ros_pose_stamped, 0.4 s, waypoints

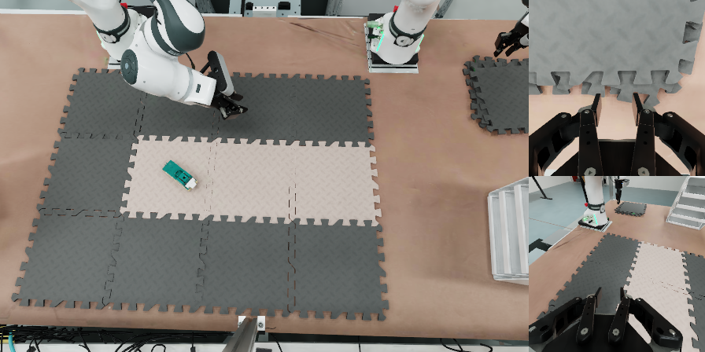R 362 -43 214, -22 61 -76, 94 33 0, 42. L 41 906 66, 2 -1 -100, 6 -100 1, 42. Camera 872 45 1041, -32 -2 -95, -2 100 -1
right_pose: {position: {x: 0.3625, y: -0.0427, z: 0.2138}, orientation: {x: -0.542, y: -0.765, z: -0.200, w: 0.283}}
right_gripper: {position: 0.0420}
left_pose: {position: {x: 0.0407, y: 0.9063, z: 0.0658}, orientation: {x: 1.000, y: 0.029, z: 0.011, w: 0.003}}
left_gripper: {position: 0.0415}

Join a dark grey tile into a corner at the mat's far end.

right_pose: {position: {x: 0.3626, y: -0.0426, z: 0.2137}, orientation: {x: -0.543, y: -0.765, z: -0.200, w: 0.283}}
right_gripper: {position: 0.0422}
left_pose: {position: {x: 0.0419, y: 0.9135, z: 0.0637}, orientation: {x: 0.999, y: 0.032, z: 0.003, w: -0.004}}
